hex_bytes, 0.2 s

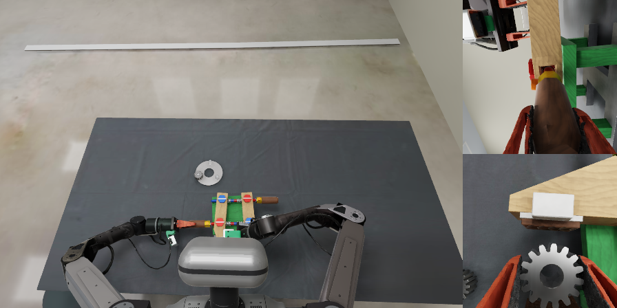R -2 1084 219, -50 86 -1, 0 1 100, 43. L -176 1102 294, 100 -1 1, 1 99 13, 29. Camera 1212, -1 87 50, 100 2 0

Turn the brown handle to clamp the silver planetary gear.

7F67FF810800800800FFF800800800800800800FFF
